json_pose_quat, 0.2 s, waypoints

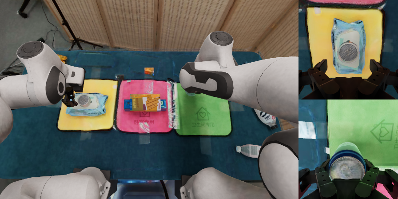R 472 -209 121, -1 0 -100, -100 -6 1, 63. L 374 328 159, 0 0 -100, -100 -5 0, 85. Camera 103 -10 880, 34 2 -94, 6 -100 0
{"right": {"position": [0.472, -0.209, 0.121], "rotation": [0.001, 0.730, -0.684, -0.004], "gripper": 0.063}, "left": {"position": [0.374, 0.328, 0.159], "rotation": [0.000, -0.726, 0.688, 0.002], "gripper": 0.085}}

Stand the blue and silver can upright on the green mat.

{"right": {"position": [0.459, -0.201, 0.106], "rotation": [-0.001, 0.728, -0.686, -0.003], "gripper": 0.023}}
